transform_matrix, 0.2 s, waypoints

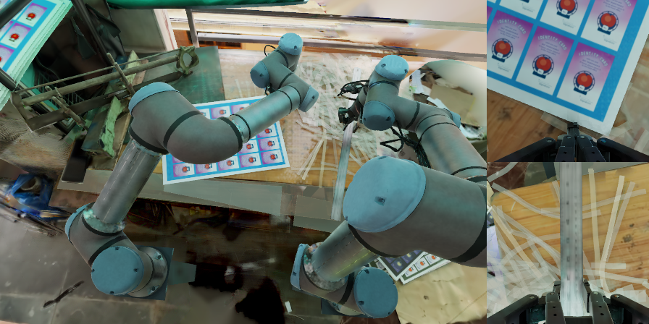R 540 -345 104, -1 0 -100, 21 98 0, 30. L 699 -90 13, -1 1 -100, 83 57 0, 0. Camera 17 9 965, 38 2 -92, 8 -100 1
right matrix: -0.978 0.208 -0.007 0.540 0.208 0.978 -0.002 -0.345 0.007 -0.003 -1.000 0.104; gripper: 0.030
left matrix: -0.565 0.825 -0.010 0.699 0.825 0.565 0.009 -0.090 0.013 -0.003 -1.000 0.013; gripper: 0.000

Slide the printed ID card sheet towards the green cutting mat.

right matrix: -0.978 0.209 -0.007 0.540 0.209 0.978 -0.002 -0.345 0.007 -0.003 -1.000 0.104; gripper: 0.000
left matrix: -0.566 0.824 -0.006 0.706 0.824 0.566 0.004 -0.063 0.007 -0.003 -1.000 0.016
